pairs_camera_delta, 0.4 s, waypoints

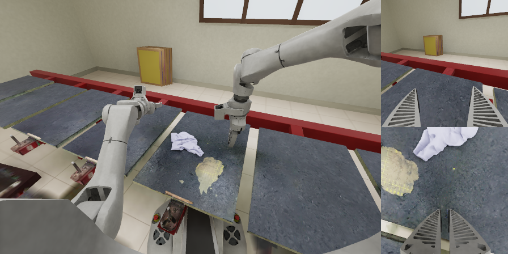R 193 79 743, 0 79 62, 9 -62 78, 17. L -227 -127 853, -4 -23 97, 100 0 4, 119. Base. Camera 557, -1 -78 -62

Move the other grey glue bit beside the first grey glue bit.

R: position x=-32 y=-5 z=-11 rotation rx=+0.3 ry=+1.7 rz=+0.8 grip=+2 | L: position x=+0 y=+0 z=+0 | base forward=+0 left=+0 turn_left=+0.0
